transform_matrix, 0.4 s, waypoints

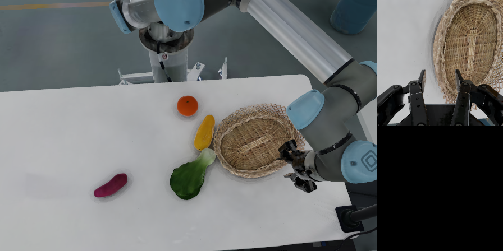R 454 594 107, -22 -23 -95, -65 -69 32, 49. Camera 801 438 864, -43 -18 -89, -38 92 0
matrix: 0.725 -0.651 -0.224 0.454 -0.688 -0.687 -0.234 0.594 -0.002 0.324 -0.946 0.107; gripper: 0.049

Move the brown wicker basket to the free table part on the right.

matrix: 0.743 -0.633 -0.218 0.439 -0.669 -0.703 -0.239 0.583 -0.002 0.324 -0.946 0.051; gripper: 0.050
